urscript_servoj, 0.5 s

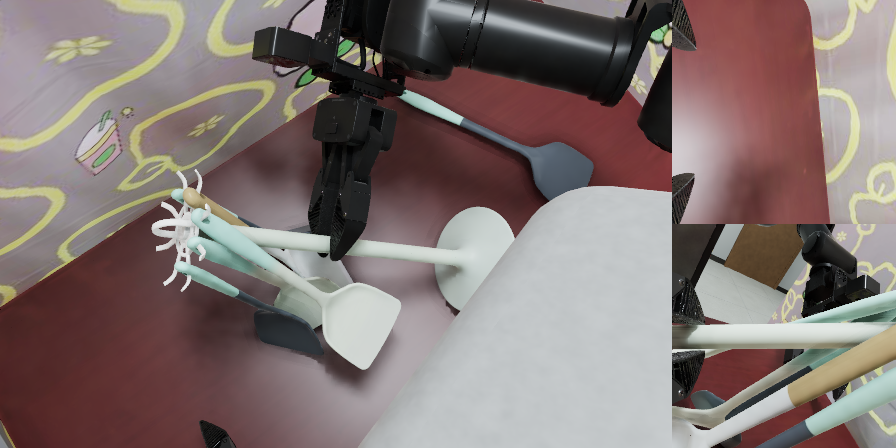R joints -48 -34 55 -84 -29 49 96, 312 -45 187, -64 69 -33, 63 23 -74, 20. L joints 59 14 4 -143 10 26 2, 264 234 81, 79 -10 -60, -15 -99 -2, 92. Camera 159 57 874, 24 -17 -96, -58 -81 0
servoj([-0.8293, -0.5899, 0.9637, -1.4699, -0.5140, 0.8617, 1.6745]) # right
rq_move(201) # right
servoj([1.0288, 0.2444, 0.0695, -2.4892, 0.1790, 0.4559, 0.0354]) # left
rq_move(0) # left

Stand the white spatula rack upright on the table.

servoj([-0.8010, -0.6187, 0.9189, -1.5144, -0.5449, 0.8129, 1.6641]) # right
rq_move(255) # right
